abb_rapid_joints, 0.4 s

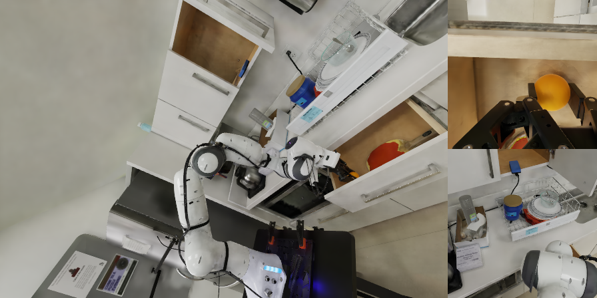R joints -26 54 0 -118 -2 172 48, 473 -226 -134, 0 0 -100, 95 30 0, 39. Camera -12 -768 574, 50 85 -16, 30 -35 -89
MoveAbsJ [-25.8,53.6,-0.5,-118.3,-2.4,172.4,48.0], vmax, fine, tool0;
g_MoveTo 39.1;

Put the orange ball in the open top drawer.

MoveAbsJ [-25.3,53.9,-0.5,-118.4,-1.7,173.1,49.2], vmax, fine, tool0;
g_MoveTo 39.0;
